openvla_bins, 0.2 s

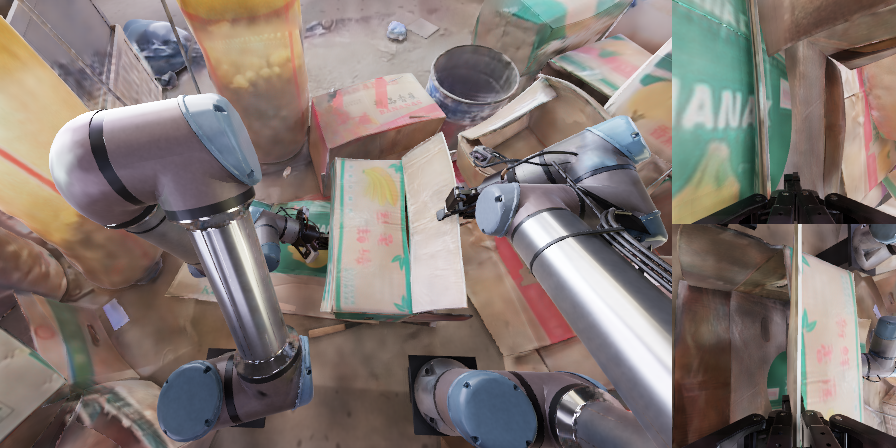R 246 -21 630, -56 32 76, -82 -29 -49, 5. L 17 75 905, 82 29 49, 56 -31 -77, 0. Camera 945, -1 -42 -91

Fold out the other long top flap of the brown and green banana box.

128 128 128 128 128 128 0 123 130 133 128 128 128 0
